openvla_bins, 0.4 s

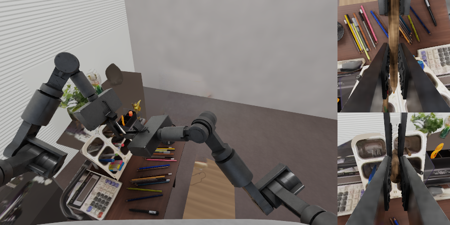R -167 90 649, -80 9 59, 43 -59 68, 8. L -210 90 677, 41 80 43, -44 59 -68, 8. Base. Camera 746, 0 -76 -65

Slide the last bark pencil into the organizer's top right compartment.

128 128 128 128 128 128 2 127 124 126 128 128 128 68 128 128 128
